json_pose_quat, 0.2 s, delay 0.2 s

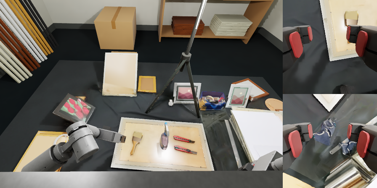R 271 -524 149, 1 0 -100, 62 -79 1, 106. L 511 172 187, 35 -10 -93, -28 -96 0, 106. Base. Camera 137 1 1019, 67 -1 -74, -1 -100 0
{"right": {"position": [0.271, -0.524, 0.149], "rotation": [0.003, 0.945, 0.327, 0.005], "gripper": 0.106}, "left": {"position": [0.511, 0.172, 0.187], "rotation": [0.025, 0.973, -0.141, 0.184], "gripper": 0.106}, "base": [0.000, 0.000, 0.000]}

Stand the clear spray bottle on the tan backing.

{"done": true}
